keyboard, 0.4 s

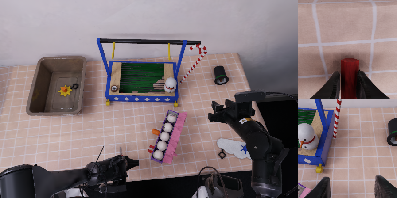R 256 592 267, -13 63 76, 99 2 15, 39. L -98 831 103, -6 98 19, -100 -5 -8, 16. Camera 856, 2 90 43, 100 -2 0

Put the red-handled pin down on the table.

L> a1 x16
